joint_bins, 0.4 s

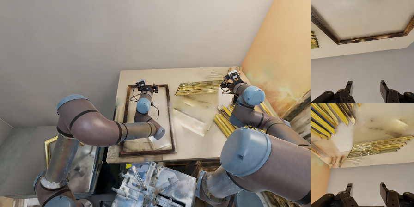R joints 61 -92 126 -181 -73 -10, 607 -490 335, 85 -16 -50, 18 98 0, 56. L joints 42 -50 96 -203 -51 -9, 744 11 230, 95 -11 -30, 15 98 10, 56. Camera -64 -16 940, 66 -1 -75, -3 -100 -2

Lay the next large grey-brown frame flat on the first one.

128 128 128 128 128 128 163 120 144 115 86 152 142 163
